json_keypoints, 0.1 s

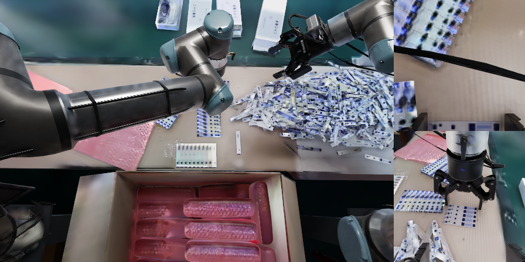R 509 -225 139, -5 71 -70, 100 7 0, 88. L 500 -42 4, 0 0 -100, 100 -10 0, 88. Camera 73 3 745, 33 1 -94, 1 -100 -1
{"right": {"points": [514.2, -310.6, 223.4, 454.9, -229.0, 139.0, 562.3, -221.9, 139.2]}, "left": {"points": [500.0, -42.6, 124.2, 553.3, -47.5, 4.1, 446.2, -37.0, 4.3]}}

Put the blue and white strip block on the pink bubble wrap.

{"right": {"points": [514.0, -310.5, 223.4, 454.8, -228.9, 138.9, 562.1, -221.9, 139.0]}, "left": {"points": [499.6, -42.3, 121.1, 552.7, -46.8, 0.9, 445.6, -36.3, 1.4]}}
